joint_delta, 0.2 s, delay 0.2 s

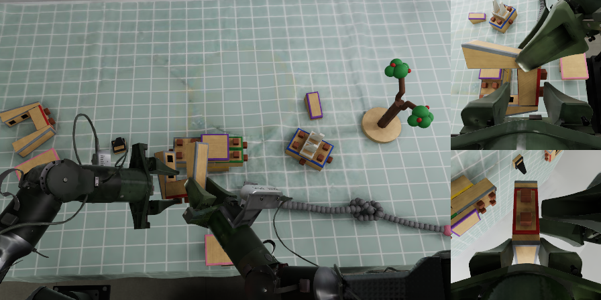R joints 84 84 -38 75 -51 -2, 206 29 197, 82 51 -26, -20 68 71, 31. L joints -23 68 -50 -41 55 -93, 206 81 188, 18 -65 -74, -98 -4 -20, 45. Camera 3 -12 856, 38 -1 -93, -3 -100 0

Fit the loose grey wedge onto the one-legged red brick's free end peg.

R499499499498497502469 L550486461542565472501
